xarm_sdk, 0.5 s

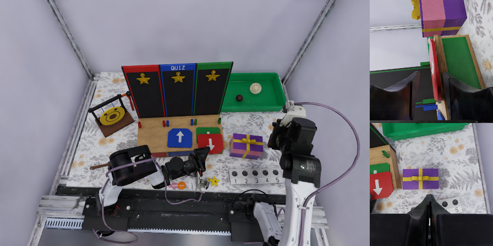R 227 -332 304, 82 -8 -57, -10 -99 0, 0. L 239 -110 92, 42 -90 -12, -5 11 -99, 40. Camera -148 -20 999, 51 1 -86, 4 -100 1
right.set_servo_cartesian([226.9, -331.5, 304.2, -179.7, -55.2, -6.2])
right.set_gripper_position(0)
left.set_servo_cartesian([239.4, -110.3, 92.4, -96.7, 0.1, -155.1])
left.set_gripper_position(402)

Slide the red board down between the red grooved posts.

right.set_servo_cartesian([226.9, -331.8, 304.2, -179.7, -55.2, -6.2])
left.set_servo_cartesian([239.4, -110.2, 85.4, -97.9, -0.3, -155.1])
left.set_gripper_position(403)
